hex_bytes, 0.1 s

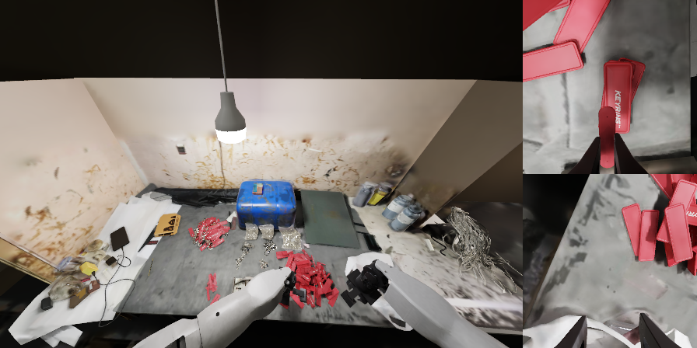R 404 779 214, 0 100 0, -45 0 90, 36. L 97 876 234, 0 100 2, -26 2 -96, 10. Base. Camera 940, 0 58 81, 100 0 0

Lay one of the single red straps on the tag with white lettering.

80080080080080080099781981781F7F980F81FEFF800800800
